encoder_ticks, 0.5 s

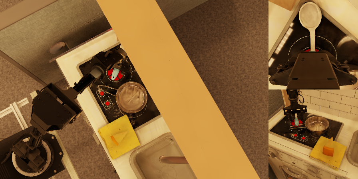R joints 21 31 6 1 51 -18, 345 132 16, 0 0 -100, 61 -79 0, 38. Camera 273 -112 1296, 7 12 -99, 89 -46 0
2289,2401,2119,2062,2627,1840,38

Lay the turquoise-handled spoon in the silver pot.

2289,2403,2124,2062,2627,1840,33
